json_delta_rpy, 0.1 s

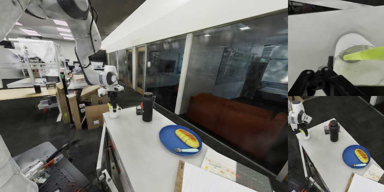R 576 209 64, 0 -1 -100, 57 82 -1, 73. Camera 57 -365 446, 82 47 -32, 51 -86 4

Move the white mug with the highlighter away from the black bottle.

{"arm": {"grip": 0.36}}
